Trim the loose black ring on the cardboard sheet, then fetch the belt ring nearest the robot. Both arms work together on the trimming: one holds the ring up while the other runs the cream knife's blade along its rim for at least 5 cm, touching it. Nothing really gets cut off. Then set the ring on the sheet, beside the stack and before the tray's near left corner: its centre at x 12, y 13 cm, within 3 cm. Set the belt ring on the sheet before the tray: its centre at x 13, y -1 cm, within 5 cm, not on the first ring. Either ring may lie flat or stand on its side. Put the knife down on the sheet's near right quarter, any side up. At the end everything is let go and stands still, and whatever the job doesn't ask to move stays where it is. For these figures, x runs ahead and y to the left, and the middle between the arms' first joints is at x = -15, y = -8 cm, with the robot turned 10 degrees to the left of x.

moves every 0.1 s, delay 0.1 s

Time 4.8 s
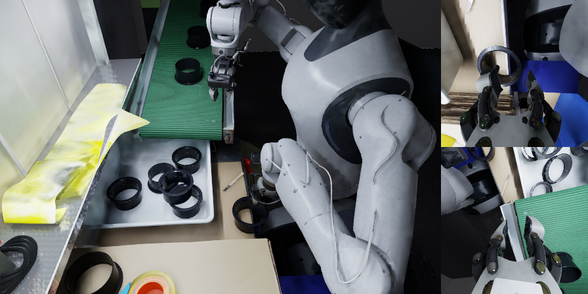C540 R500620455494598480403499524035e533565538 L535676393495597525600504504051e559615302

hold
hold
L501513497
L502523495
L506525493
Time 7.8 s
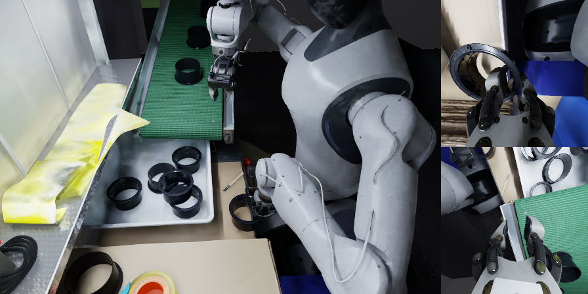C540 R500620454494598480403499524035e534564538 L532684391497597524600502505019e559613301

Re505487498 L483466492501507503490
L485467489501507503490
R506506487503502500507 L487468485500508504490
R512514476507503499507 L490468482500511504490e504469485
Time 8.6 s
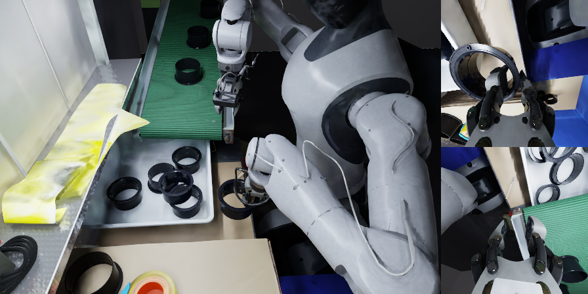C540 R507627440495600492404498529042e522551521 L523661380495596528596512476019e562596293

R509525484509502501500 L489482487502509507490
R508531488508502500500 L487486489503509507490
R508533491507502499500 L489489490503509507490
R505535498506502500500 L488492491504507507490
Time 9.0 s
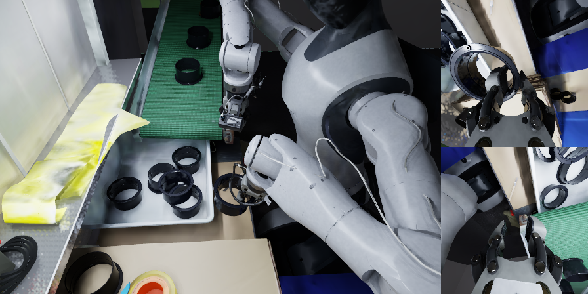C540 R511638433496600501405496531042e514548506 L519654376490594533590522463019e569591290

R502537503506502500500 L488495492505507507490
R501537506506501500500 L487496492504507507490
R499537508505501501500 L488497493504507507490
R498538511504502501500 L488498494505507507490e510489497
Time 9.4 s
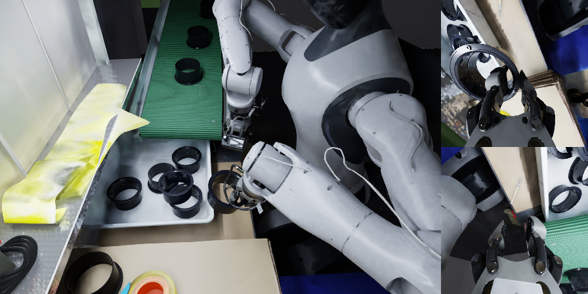C540 R513652432496600506405495532042e508552497 L513652374484589542582536455019e575589288

R498537512504502501500 L488499493504507507490e509489498
R498536512505501501500 L487499493504507507490
R498537512505501501500e490521489 L487499494505507507490
R497536512505502501500e490523491 L488500493505507507490
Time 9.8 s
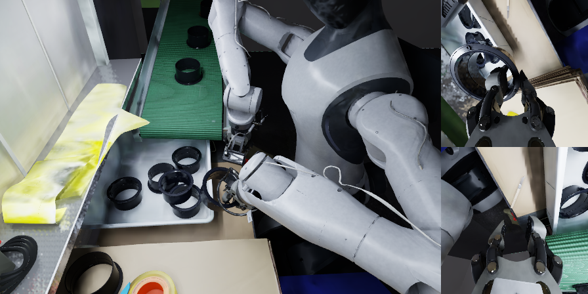C540 R514666433496599509406493533042e503560491 L507651373480584551572548449019e578586288

R499537513505502500500 L489500494504507506490
R497537512504501500500 L489500494504507506490
R496534513504501501500 L489499495505506506490
R495522512504501502500 L494501495503503504490
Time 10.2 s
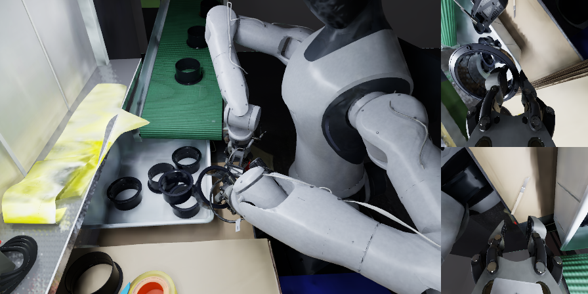C540 R515680435498599513406494535042e500570487 L502650371477577559560559446019e579585288

R495517511503500501500 L496501496502503503490
R493517510503500502500 L496500497502504503490
R493517511503501502500 L494501496501503503490
R493514510503500502500e499507498 L496501498502502502490
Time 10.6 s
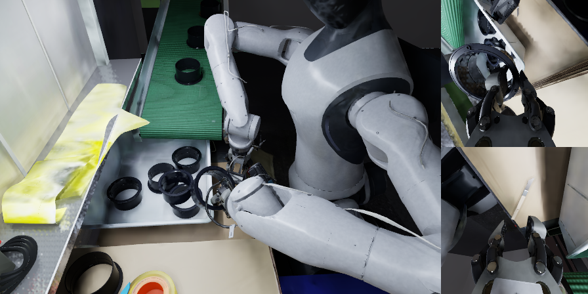C540 R517687436499599515407494535042e499575485 L500650370476575562555563445018e580585288

R492512510503500502500 L497500499502502501490
R493509509 L498501499501502501490
R491507509502500502500 L498500500
R491507510502500502500 L499500500501502501490
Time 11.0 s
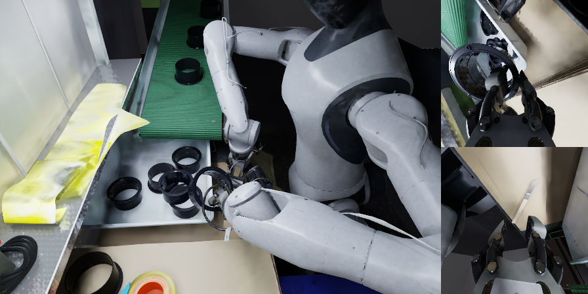C540 R517691436499599516407493535042e499579484 L498650369476573564552565445018e579586288

R492507510502500502500 L499500499
R492507510502500502500 L498500499501501501490
R491506509502500503500
R491503509502500503500
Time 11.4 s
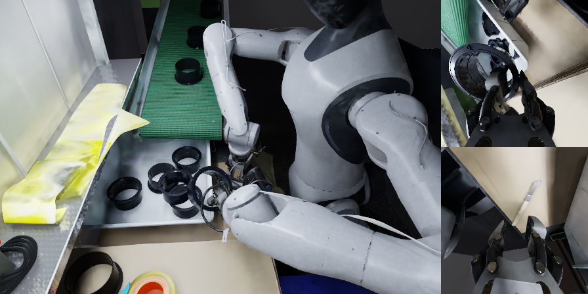C540 R517693437499599516407493536042e498580484 L498650369476572566550567445018e579586288

R491501509502500502500
R491500509502500502500
R491500509502500502500
R491500509502500502500
R494500506
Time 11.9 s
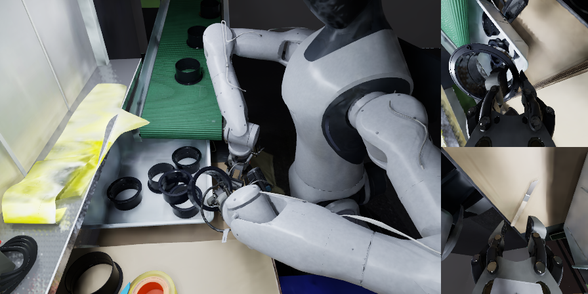C540 R516693438498599517407492536042e498580483 L498650369476572566550567445018e579586288

R496500503
R498500502
hold
hold
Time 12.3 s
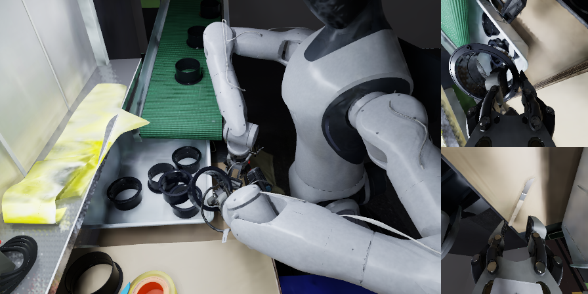C540 R515693439497598518407491536042e498579483 L498650369476572566550567445019e579586288

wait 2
R499502501500499500500
R499505501500498500500
R498506501500498501500
R500504501
R500504501500499500500
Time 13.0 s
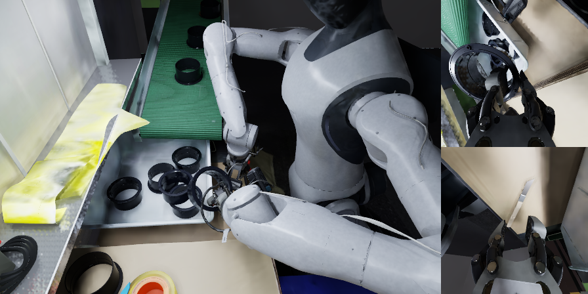C540 R514695439496598518406491534042e498580483 L498650369476572566550567445019e579586288

R499506501500498500500
R499507501
R500504501
R500503500500499500500
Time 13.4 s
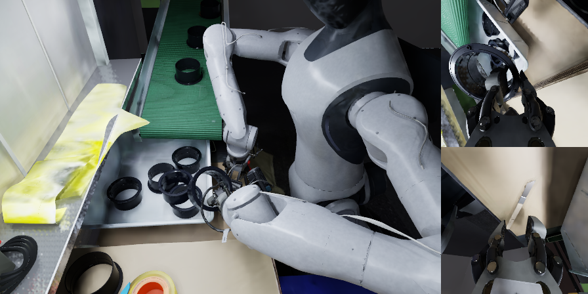C540 R514697440496598518406491532042e498581482 L498650369476572566550567445019e579586288

R500504500
R500504501
R500504501
R500504501
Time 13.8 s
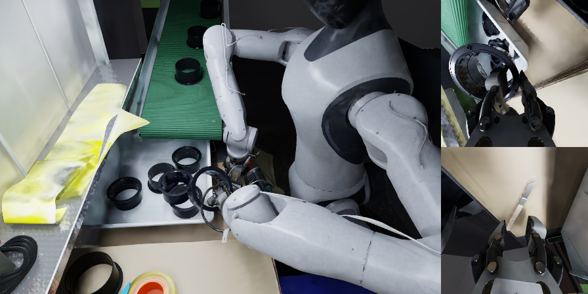C540 R514698440496598518406491532042e498581482 L498650369476572566550567445018e579586288

R500504501
R500504500
R500505500
R500505500
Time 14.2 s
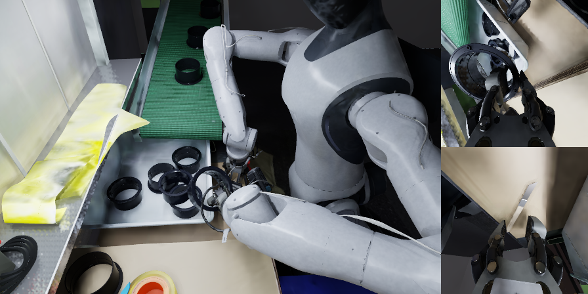C540 R514699440496598517406491532042e498582482 L498650369476572566550567445018e579586288

R500504501
R500500500
hold
R500499500
hold
R500500500500500500460
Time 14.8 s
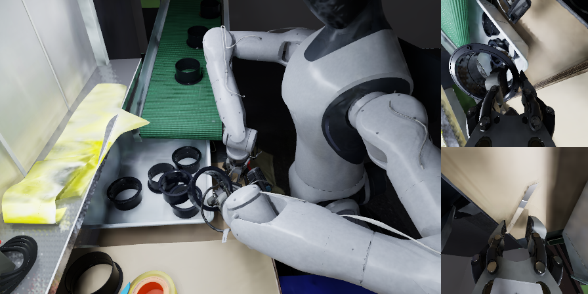C540 R514700440496598518406491531042e498583482 L498650369476572566550567445018e579586288

R500500500500500500460
R500500500500500500472
R500500500500500500490
R500500500500500500490
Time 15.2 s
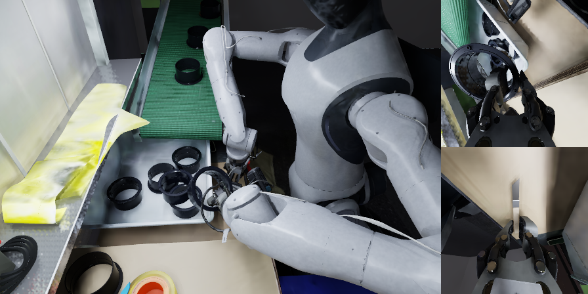C540 R514700440496598518406491531011e498581482 L498650369476572566550567445018e579586288

R500500500500500500490
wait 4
R501479496498498501490
R501458492496496502490
R499448489494495504490
R499447489494495504490
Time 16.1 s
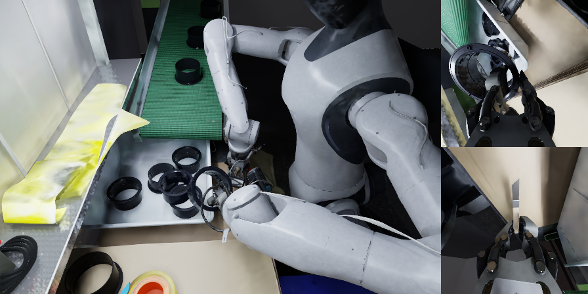C540 R514687438493599513404490527011e499574486 L498650369476572566550567445018e579586288

R497448487493494504490e509471523
R494449484491492505490e510475526
R491452481489490506490
R488455479488489507490
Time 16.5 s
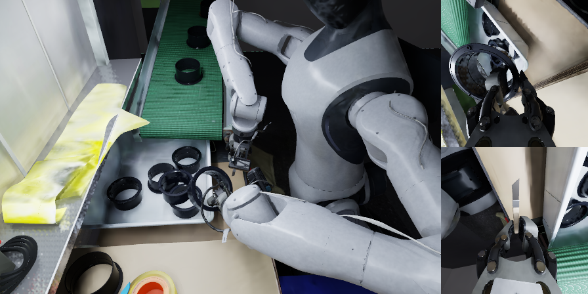C540 R513667432486599500402486517011e503563495 L498650369476572566550567445018e579586288

R485460479488490508490
R485464479488490508490
R485469479488489507490
R485471479488489507490e509500523
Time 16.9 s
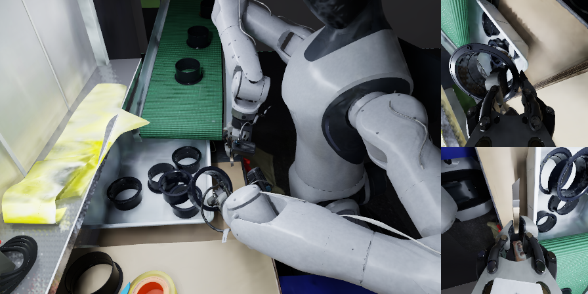C540 R507653423478595480403478504011e508556503 L498650369476572566550567445018e579586288

R485472480488489507490e508503523
R486473480488489506490
R485473478488490507490
R484473477488490507490
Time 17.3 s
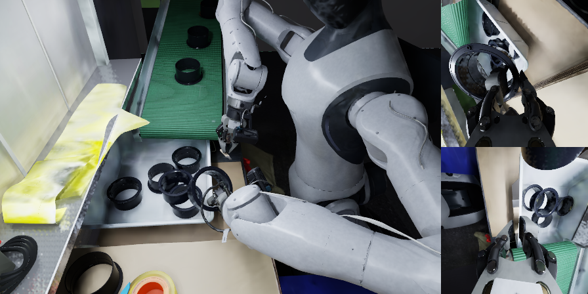C540 R501642413473588460406468492011e511557510 L498650369476572566550567445018e579586288

R488486479492494504490
R491497483496499502490
R496503485
R498502487499498501490
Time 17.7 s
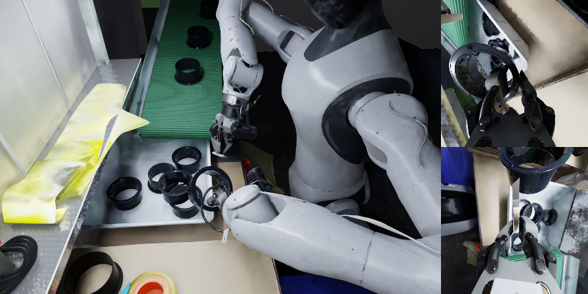C540 R497639406472583452408463490011e511557510 L498650369476572566550567445018e579586288

R498502490e494507493
R499502492e495507495
R499502493
R499501493
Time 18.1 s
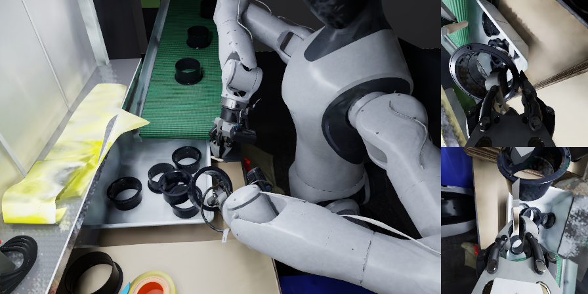C540 R496639403472583451408462488011e509559507 L498650369476572566550567445018e579586288

R498501493499499500490
R499501493
R499501496
R500500498
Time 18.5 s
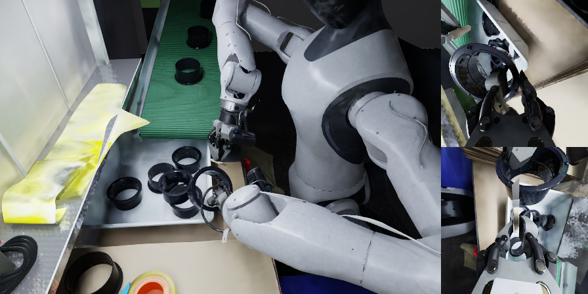C540 R496640401472582451408462488011e508559505 L498650369476572566550567445018e579586288

hold
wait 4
R499502499
R498504498
R498504499
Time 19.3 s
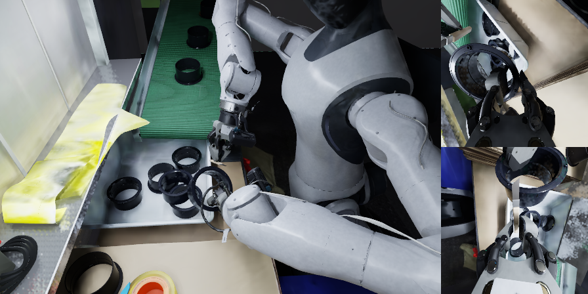C540 R495640400472582450408462488011e507559505 L498650369476572566550567445018e579586288

R498504500
R498505499500500501490
R499505499
R500504500
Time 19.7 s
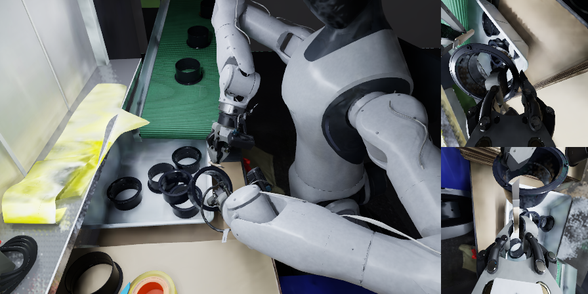C540 R494641399472582450409461488011e507560504 L498650369476572566550567445018e579586288

R499503500
R499504499
R500500500
R500500500
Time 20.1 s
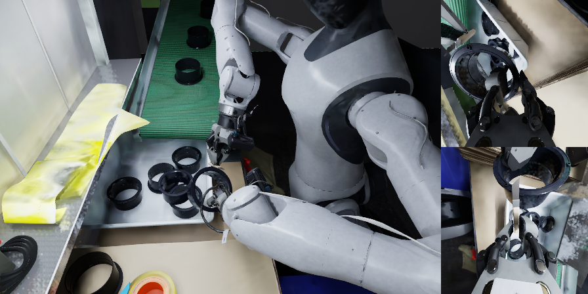C540 R494642399472582450409461488011e506560503 L498650369476572565550567445018e579586288

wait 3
R495499501501498499490
R491498502503495497490
R487496501503496497490
R485495499502497498490
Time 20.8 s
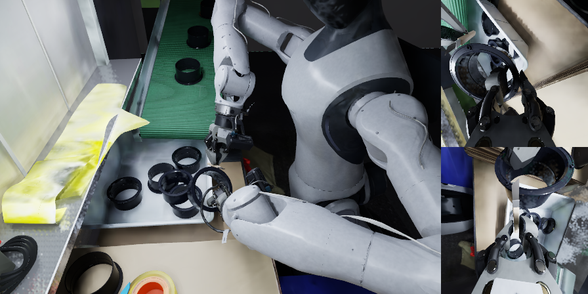C540 R492641399478585451408465481011e507560503 L498650369476572566550567445018e579586288

R486495498502496498490
R487495497502496497490
R485495496502497498490
R484495495502497498490
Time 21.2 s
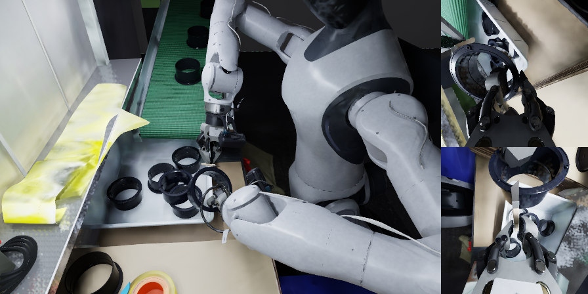C540 R489640399486587453408470473011e506559502 L497650369476572565550567445018e579586288

R485496495502497498490
R483496494502497499490 L502501501
R482495493502497499490 L504501502
R488498493502496497490 L501502499
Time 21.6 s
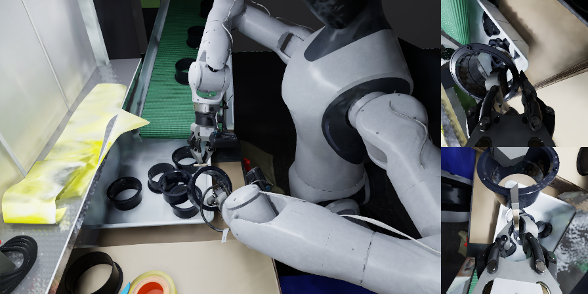C540 R483639397491589456409474466011e505559498 L498650369476571566550567445018e579586288

R490499493502496497490e495507488 L500502499
R491500493503496497490
R492501492503496497490
R491501491503495498490
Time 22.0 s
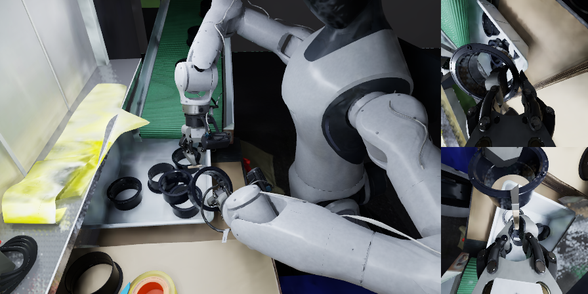C540 R479638394498591459411480460011e503561492 L498650369476572566550567445018e579586288

R492501491503495497490
R492502491502496497490
R492503491502496498490
R493503490503496497490
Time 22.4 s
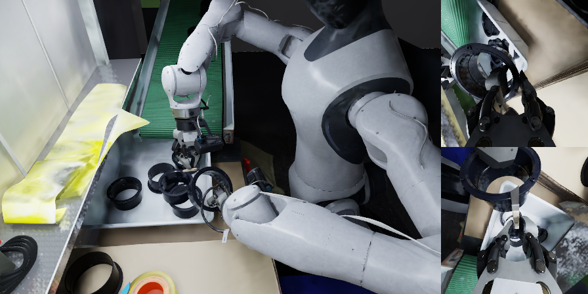C540 R476639391504593463413485453011e502562485 L498650369476572566550567445018e579586288

R497502493502497498490
R498503494501498499490
R498503495502497498490
R498503494502497498490
